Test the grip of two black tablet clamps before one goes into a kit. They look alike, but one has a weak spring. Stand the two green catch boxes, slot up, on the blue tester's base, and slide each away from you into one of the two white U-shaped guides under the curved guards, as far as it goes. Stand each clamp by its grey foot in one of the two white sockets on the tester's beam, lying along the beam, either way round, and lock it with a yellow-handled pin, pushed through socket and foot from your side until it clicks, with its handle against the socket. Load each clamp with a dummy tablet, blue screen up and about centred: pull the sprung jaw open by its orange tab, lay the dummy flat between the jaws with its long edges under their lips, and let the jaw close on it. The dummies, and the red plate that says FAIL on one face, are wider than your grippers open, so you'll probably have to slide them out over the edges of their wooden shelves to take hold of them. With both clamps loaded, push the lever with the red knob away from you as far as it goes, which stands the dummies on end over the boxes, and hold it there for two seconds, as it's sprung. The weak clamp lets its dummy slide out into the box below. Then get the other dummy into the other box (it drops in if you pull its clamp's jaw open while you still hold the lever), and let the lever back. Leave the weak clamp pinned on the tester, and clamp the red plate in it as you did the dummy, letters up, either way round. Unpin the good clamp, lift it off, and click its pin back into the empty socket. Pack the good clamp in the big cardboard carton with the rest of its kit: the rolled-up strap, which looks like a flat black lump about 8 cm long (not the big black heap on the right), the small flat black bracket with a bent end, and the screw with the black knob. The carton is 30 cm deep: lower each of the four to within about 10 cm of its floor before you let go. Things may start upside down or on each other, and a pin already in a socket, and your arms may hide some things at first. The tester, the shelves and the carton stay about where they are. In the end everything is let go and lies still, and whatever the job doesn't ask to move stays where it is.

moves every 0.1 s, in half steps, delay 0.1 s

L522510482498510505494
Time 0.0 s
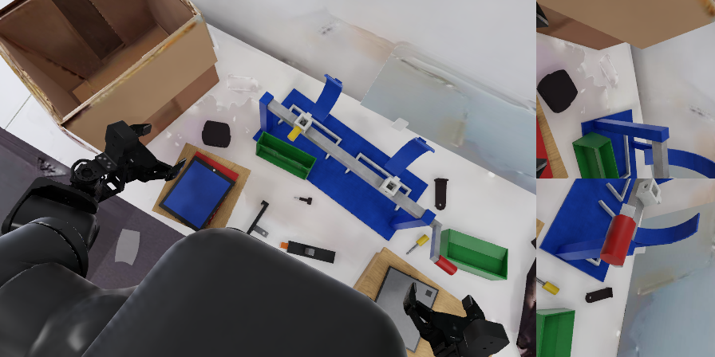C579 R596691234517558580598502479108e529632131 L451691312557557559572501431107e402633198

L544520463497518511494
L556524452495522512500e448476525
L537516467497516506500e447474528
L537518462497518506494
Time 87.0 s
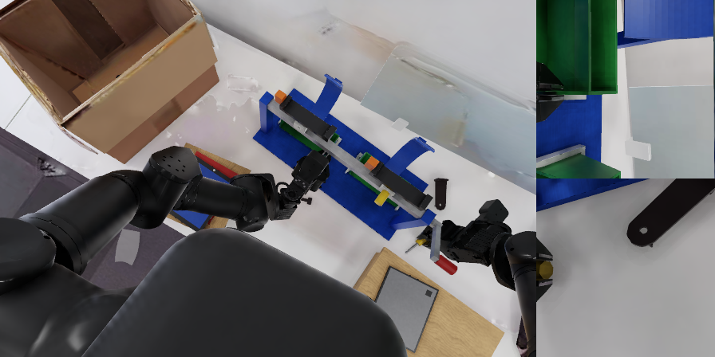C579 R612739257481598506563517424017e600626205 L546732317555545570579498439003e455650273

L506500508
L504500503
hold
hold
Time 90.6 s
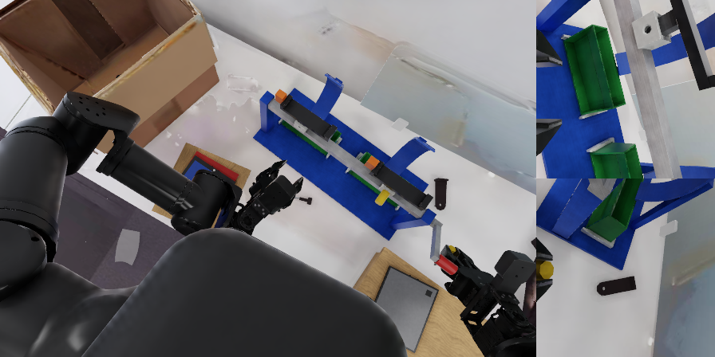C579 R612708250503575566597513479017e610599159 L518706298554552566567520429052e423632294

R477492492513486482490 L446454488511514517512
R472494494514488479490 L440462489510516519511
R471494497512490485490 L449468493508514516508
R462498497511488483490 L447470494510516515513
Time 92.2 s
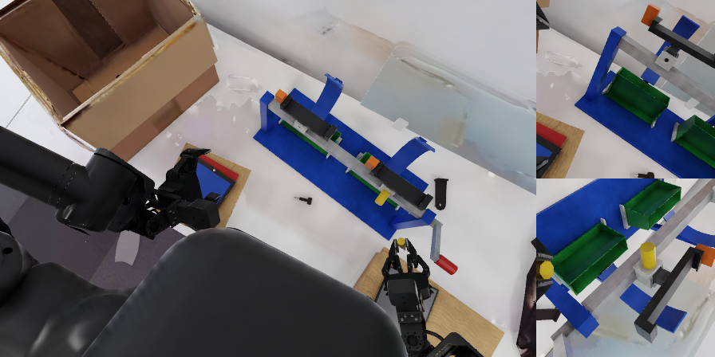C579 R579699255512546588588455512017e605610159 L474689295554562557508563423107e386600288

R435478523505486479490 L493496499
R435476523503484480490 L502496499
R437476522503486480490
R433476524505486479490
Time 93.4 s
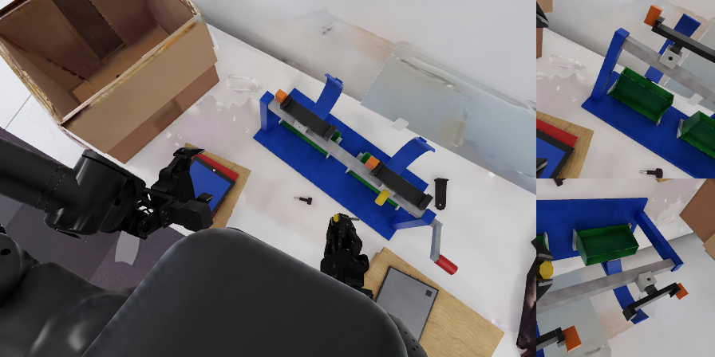C579 R543687268503537593552420530017e598628167 L473689295554562557508563423107e383598286

R437486535507476478490
R459492526506482486490
R464492530507480487490
R458496540508472480490
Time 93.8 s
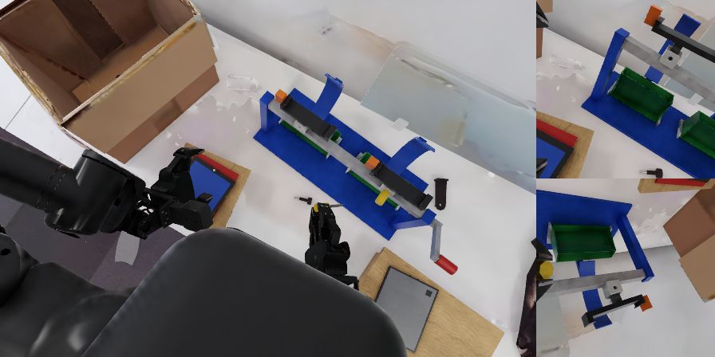C579 R533684273494533594537413533017e596633174 L473689295554562557508563423107e383598286

R455494551511468478490
R462500552512468480490e504500546
R467502554512466480490e505496543
R472504553512468480490
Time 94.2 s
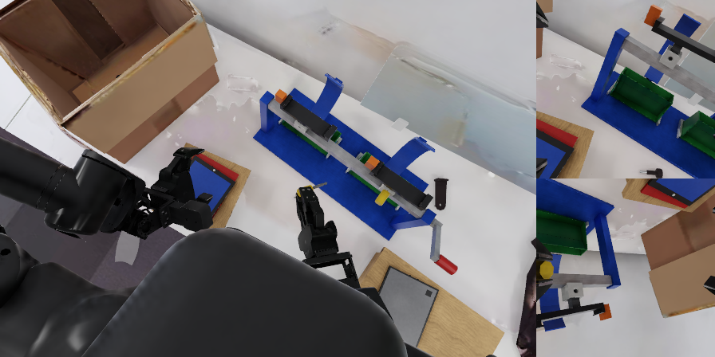C579 R523684283476529593516407533017e597633184 L473689295554562557508563423107e383598286

R473502555513468482490
R472504553513466482490
R477502551511470483490
R480502544509476484490
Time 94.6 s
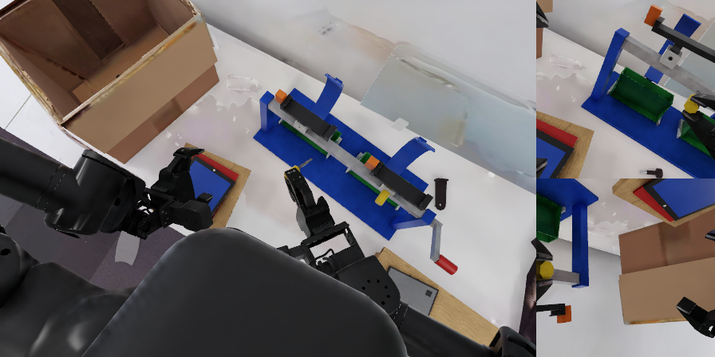C579 R517685293457525587498404527017e598632194 L473689295554562557508563423107e383598286

R483500536509480486490
R491502521505488493490
R495502516503490494490
R490502515503488494490
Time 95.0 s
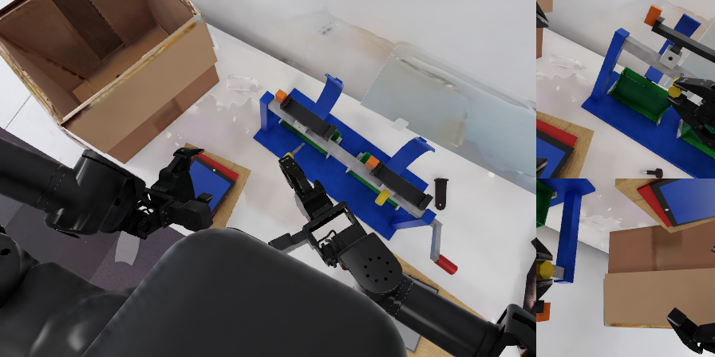C579 R514686299449525582487403521017e598630202 L473689295554562557508563423107e383598286

R491498518503490494490
R492500515502492495490
R493502513503492496490
R495502512504492495490
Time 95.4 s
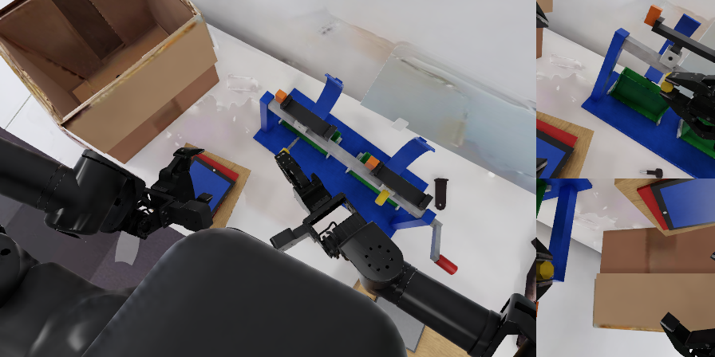C579 R512686301444525579483403519017e598629205 L473689295554562557508563423107e383598286

R495502512504494495490
R493500513503494496490
R495500507
R500498504
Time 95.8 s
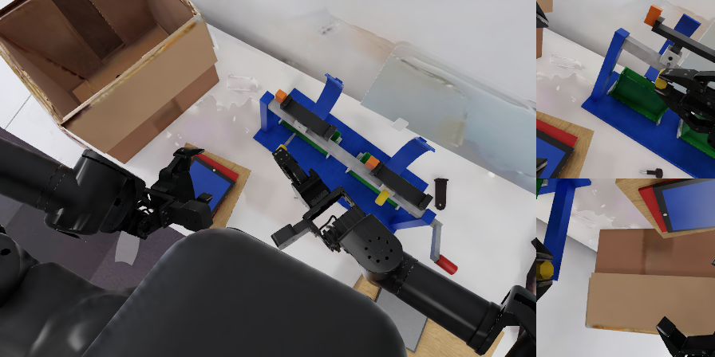C579 R511686303441525577480403516017e597629208 L473689295554562557508563423107e383598286

hold
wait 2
R507500505
R513502511
R512500510
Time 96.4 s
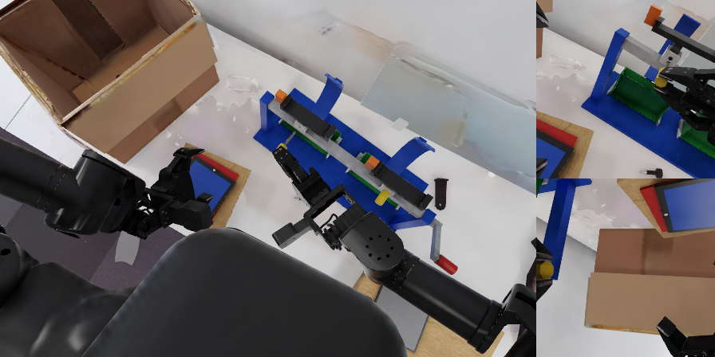C579 R511686304441525576479403516017e597628209 L473689295554562557508563423107e383598286

R506498506
R506496511
R510496515
R516496521
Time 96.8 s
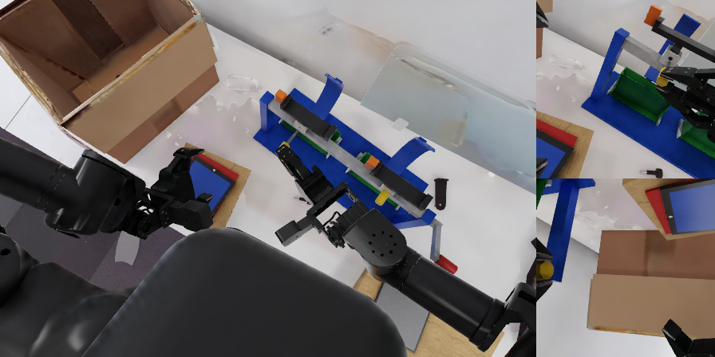C579 R513686305441526576479404516017e597628209 L473689295554562557508563423107e383598286

R517496523
R519496526
R521498527
R515498519
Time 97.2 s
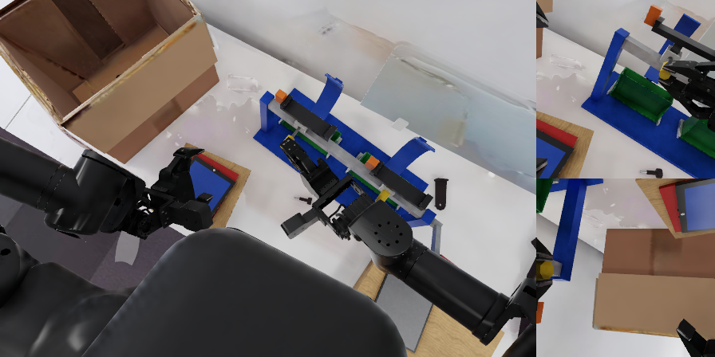C579 R515686309441525576479403516017e597627211 L473689295554562557508563423107e383598286

R513498516
R512498514
R512498514
R509498513
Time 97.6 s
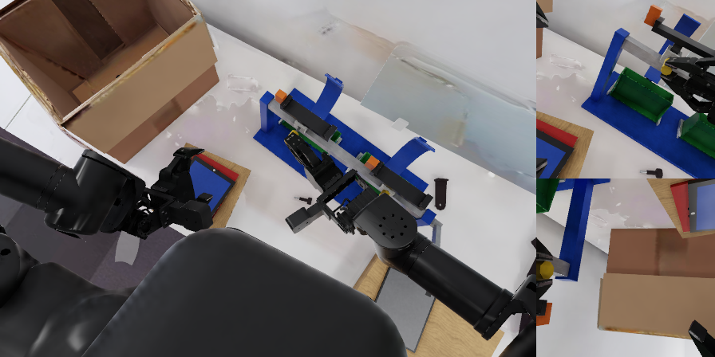C579 R517686312441525576479403516017e597626212 L473689295554562557508563423107e383598286

R509498513
R509498513
R511498512
R510498511
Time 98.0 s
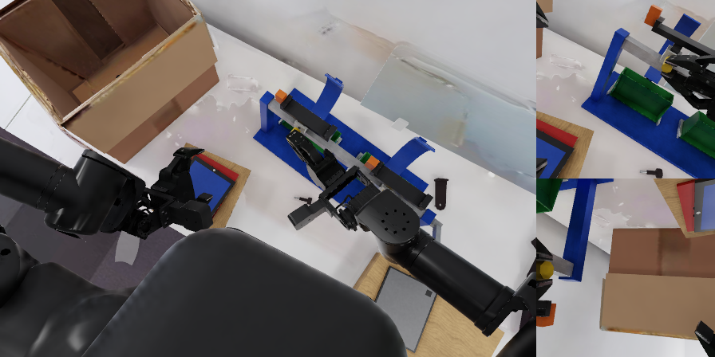C579 R519686314441525576479403516017e597626213 L473689295554562557508563423107e383598286

R506498508
R505498504
R504498503
R502498504
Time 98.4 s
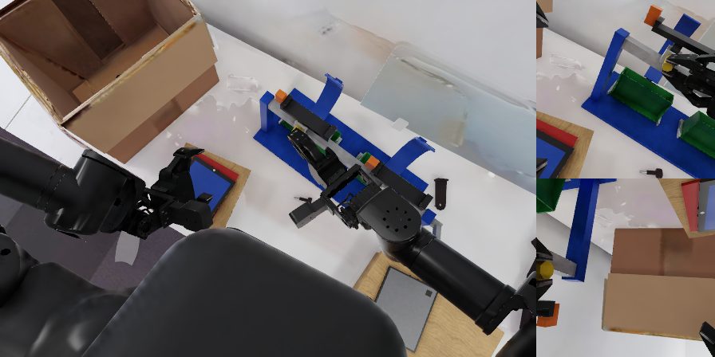C579 R519686314441525576479403516017e597626214 L473689295554562557508563423107e383598286

R502498504
R502498504
R504498503
R504498503
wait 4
L498500501e500500500
L493502504503502501500e495496496
L485502506505504504500e489492488
L475506509505506509500e483488480
L467506511506508511500e477484474
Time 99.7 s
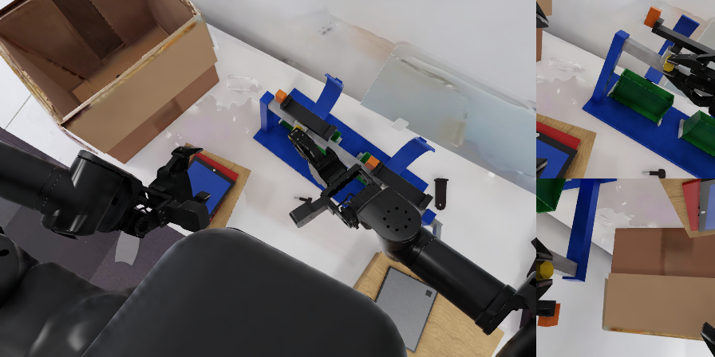C579 R519686314441525577479403516017e597626214 L472688296554562557505565425107e381597284

L461506507506508511500e472482465
L455508506507508512500e471482459
L450512504507508514500e470484452
L448514500507508517500e467488443
